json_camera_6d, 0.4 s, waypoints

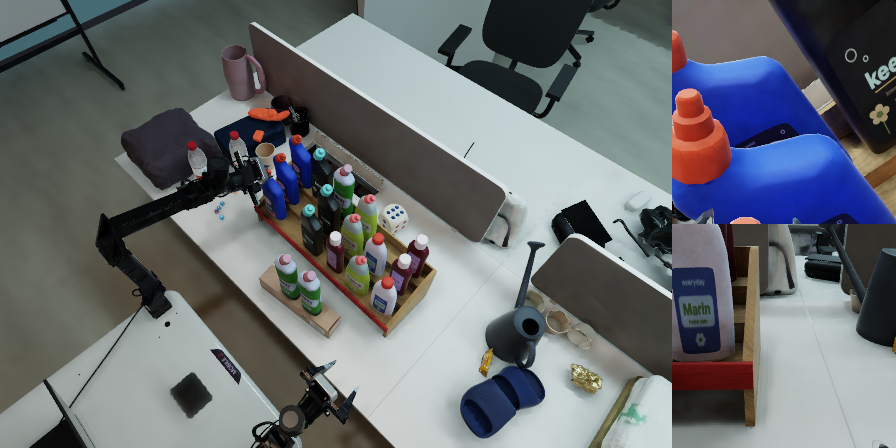R 22 407 1149, 73 -56 39, 68 61 -40, 88. L -211 -162 1344, 76 -31 57, 35 94 5, 30. Camera 1364, 1 -53 -85
{"right": {"position": [0.022, 0.407, 1.149], "rotation": [0.012, -0.560, -0.828, 0.680, 0.612, -0.404], "gripper": 0.088}, "left": {"position": [-0.211, -0.162, 1.344], "rotation": [0.545, -0.160, -0.823, 0.347, 0.937, 0.048], "gripper": 0.030}}

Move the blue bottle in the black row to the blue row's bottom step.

{"right": {"position": [0.022, 0.407, 1.148], "rotation": [0.012, -0.560, -0.828, 0.680, 0.612, -0.404], "gripper": 0.088}, "left": {"position": [-0.212, -0.155, 1.356], "rotation": [0.542, -0.147, -0.828, 0.340, 0.939, 0.056], "gripper": 0.000}}
